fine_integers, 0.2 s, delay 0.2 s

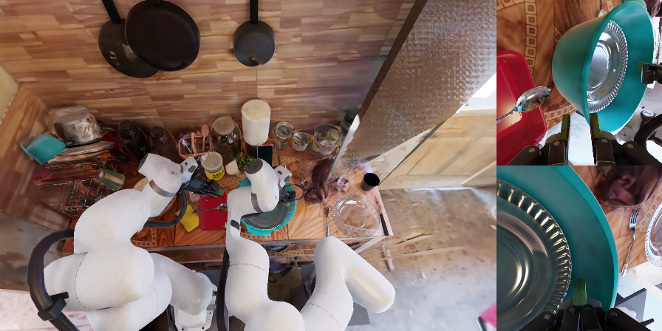R 317 -138 137, -7 -42 -90, -7 -90 43, 0. L 355 157 201, -7 -68 -73, -7 -73 68, 25. Camera -91 28 1210, 49 0 -87, -5 -100 -2
31673,-13773,13665,27004,-1113,-733,0,35501,15731,20084,23856,-1208,-481,2531

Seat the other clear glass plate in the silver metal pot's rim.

32450,-13707,13520,27144,-1340,-295,0,35499,15732,20080,23870,-1215,-501,2543
